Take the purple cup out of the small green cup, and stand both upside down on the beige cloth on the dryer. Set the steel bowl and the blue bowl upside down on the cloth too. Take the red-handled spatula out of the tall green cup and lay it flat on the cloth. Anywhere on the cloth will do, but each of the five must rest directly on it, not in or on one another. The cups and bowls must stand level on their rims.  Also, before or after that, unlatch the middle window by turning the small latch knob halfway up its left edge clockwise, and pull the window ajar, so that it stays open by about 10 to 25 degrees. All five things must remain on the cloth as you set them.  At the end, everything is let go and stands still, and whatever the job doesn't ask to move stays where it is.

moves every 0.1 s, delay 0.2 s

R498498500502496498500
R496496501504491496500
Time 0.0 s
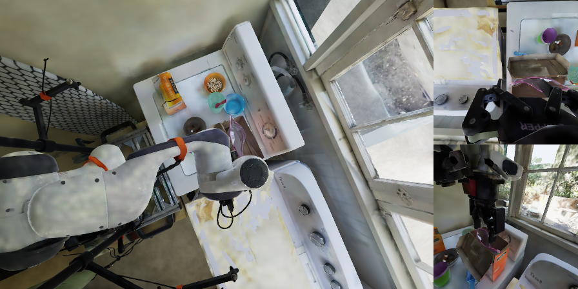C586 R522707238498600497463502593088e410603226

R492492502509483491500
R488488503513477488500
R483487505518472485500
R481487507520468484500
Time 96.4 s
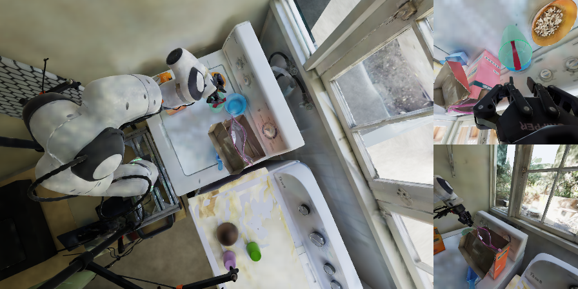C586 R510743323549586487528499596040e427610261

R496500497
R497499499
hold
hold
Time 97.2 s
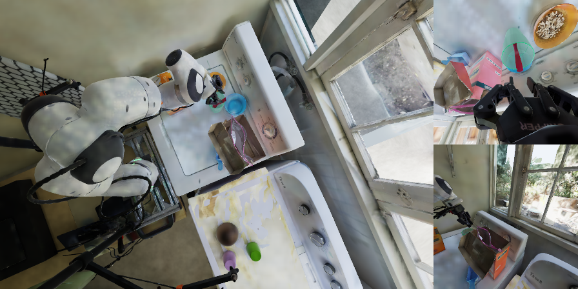C586 R509743322548587487526500597040e427609260

R502500501500488500500
R504503502500482500500
R506505503501479500500
R511514502502481501500
R515522502502485501500
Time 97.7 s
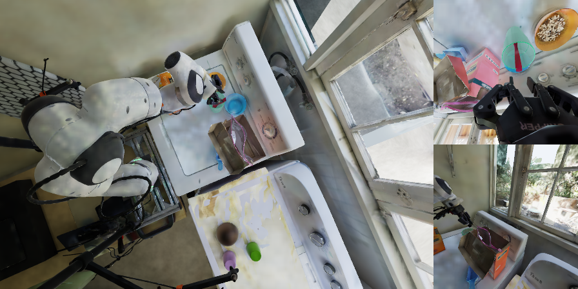C586 R509743323550586491515502599040e427609260

R518529501501491501500
R520535502500495500500
R518533504500497499500
R518529507
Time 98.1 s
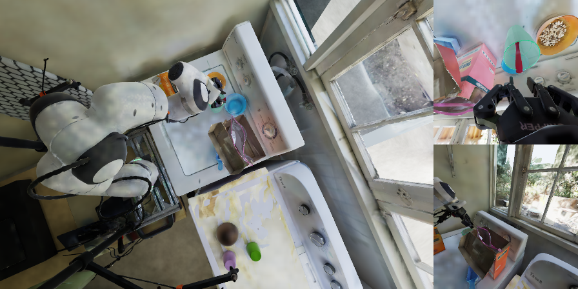C586 R512747322549587499501500600040e429611262

R516520508
R513513508
R511508507
R510505507503501499500
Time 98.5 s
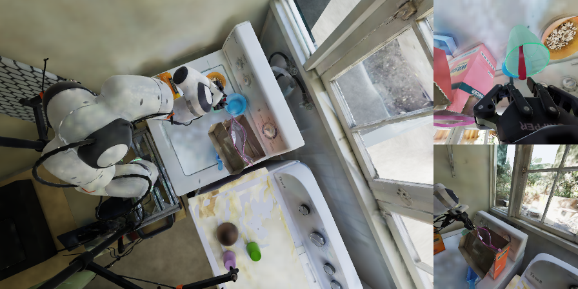C586 R514754321549587499498503600040e430615269

R509505506503501499500
R507505504
R505505503
R502503502
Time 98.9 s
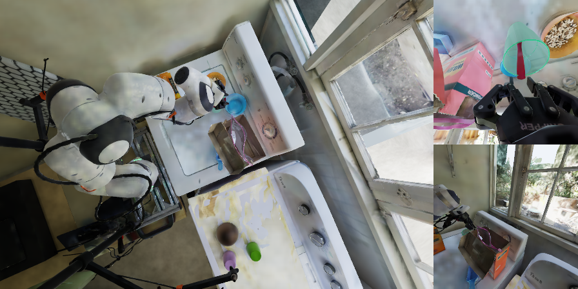C586 R516755323550586500498501600040e431616271

R500501502
hold
R498499500
R498499500
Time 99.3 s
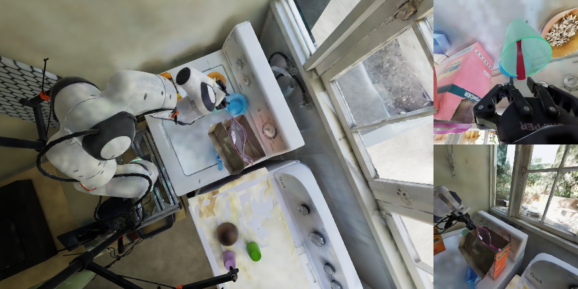C586 R517756323551586500499500600040e431617273

R498499500
R498499500
R498499500
R498499500
R498499500
R498499500
R499499499
R499499499
R499499499
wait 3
R499500498
R499500498
R499500498
R498501497
R497501497
R497501498
R498500499
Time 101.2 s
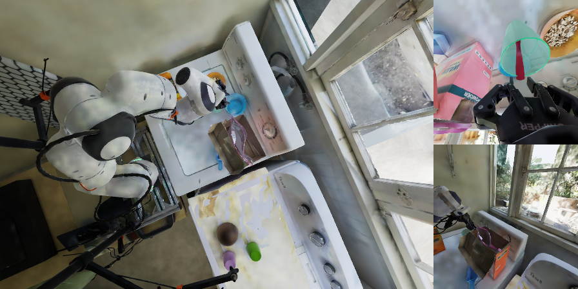C586 R516756323550586501499500600040e431617272

hold
hold
R500500500500500500460
R500500500500500500460
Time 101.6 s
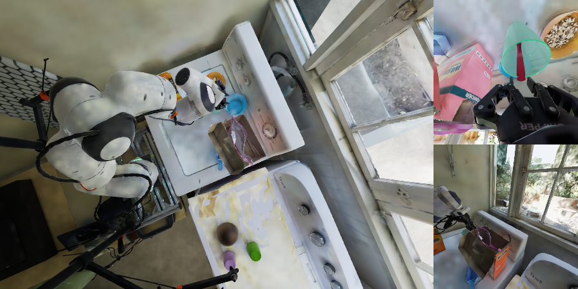C586 R516756323550587501498500600040e431617272

R500500500500500500463
R500500500500500500472
R500500500500500500481
R500500500500500500484
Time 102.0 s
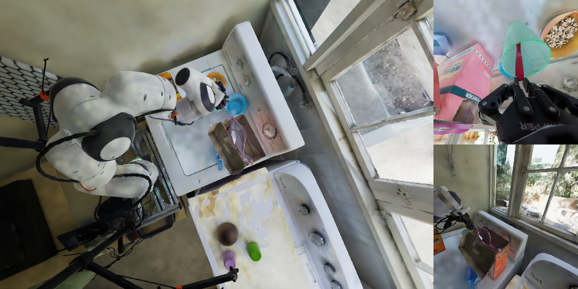C586 R516756323550587501498500600017e431616272

R500500500500500500484
R500500500500500500484
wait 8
R500489500
R500477500
R500456499
R499438498
R497421498
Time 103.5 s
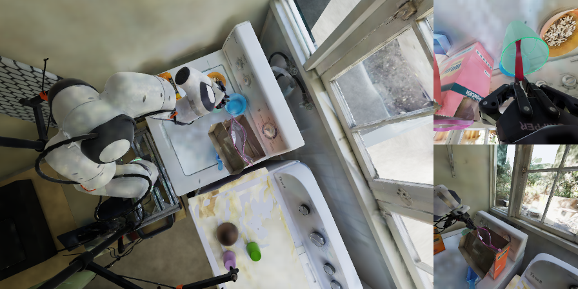C586 R516753323551586501499499600015e431615269

R494410497
R493406493499499503490
R492406491499498503490
R498411480500498504490
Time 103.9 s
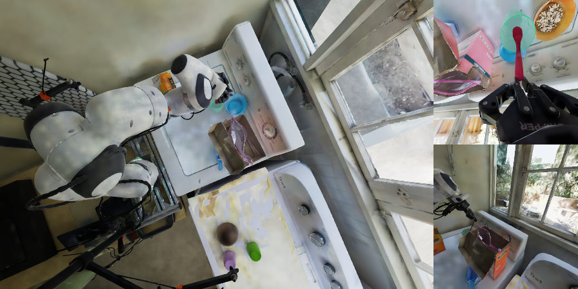C586 R518731324553585500500500600015e428608251

R505416471500498504490
R516427456498497503490
R524437445496496503490
R533452435487491503490
